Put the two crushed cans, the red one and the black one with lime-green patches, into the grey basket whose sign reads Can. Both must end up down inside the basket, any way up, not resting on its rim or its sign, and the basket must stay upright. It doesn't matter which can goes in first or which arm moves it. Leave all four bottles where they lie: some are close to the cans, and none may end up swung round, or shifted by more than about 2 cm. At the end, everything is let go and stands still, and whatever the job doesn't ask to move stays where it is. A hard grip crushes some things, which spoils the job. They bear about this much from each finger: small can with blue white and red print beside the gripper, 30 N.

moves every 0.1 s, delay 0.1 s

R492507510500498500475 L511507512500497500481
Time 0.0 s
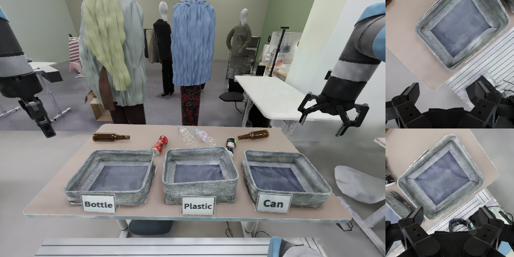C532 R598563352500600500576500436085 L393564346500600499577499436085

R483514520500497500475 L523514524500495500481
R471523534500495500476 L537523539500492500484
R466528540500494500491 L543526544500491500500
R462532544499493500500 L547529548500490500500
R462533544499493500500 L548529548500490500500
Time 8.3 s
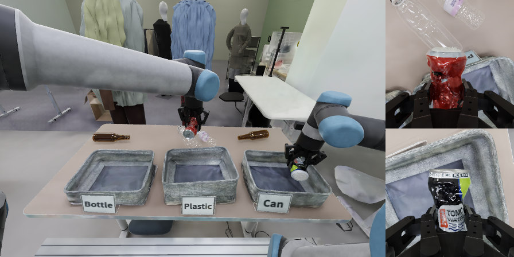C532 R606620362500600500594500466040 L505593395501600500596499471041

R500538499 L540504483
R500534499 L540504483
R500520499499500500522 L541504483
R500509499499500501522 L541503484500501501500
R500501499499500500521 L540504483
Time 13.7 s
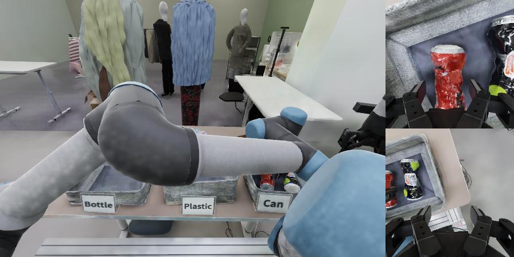C532 R634585344500600500594500466062 L581627362499600500594501465066

L494426497
L488425494
L482431491
L479437489
L481452490
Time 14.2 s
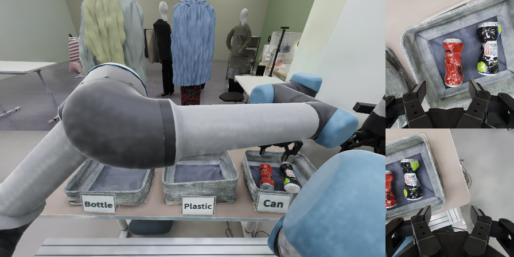C532 R634585344500600500594500466062 L576598360499600500594501465066

L484462491
L492480495
L496489497
L500496499
L500496499
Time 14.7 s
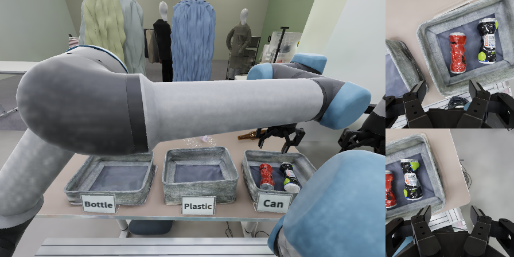C532 R634585344500600500594500466062 L571588358499600500594501465066

L500496500
L500496500
L500497500
L500497500
L500498500
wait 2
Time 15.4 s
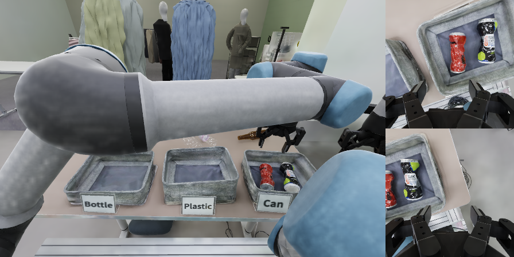C532 R634585344500600500594500466062 L571587358499600500594501465066

hold
hold
hold
hold
hold
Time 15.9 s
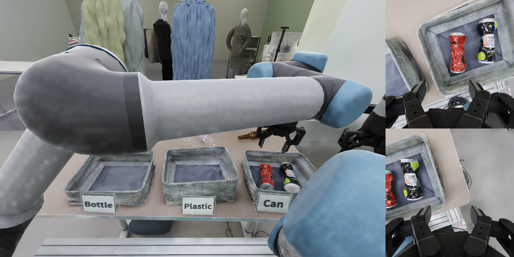C532 R634585344500600500594500466062 L571587358499600500594500465066

hold
hold
hold
hold
hold
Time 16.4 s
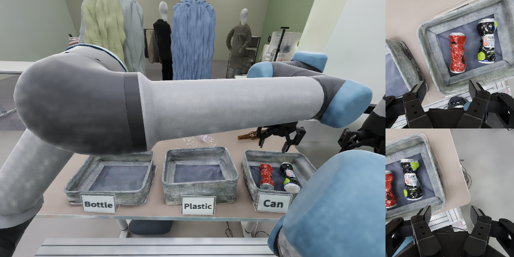C532 R634585344500600500594500466062 L571587358499600500594500465066

done
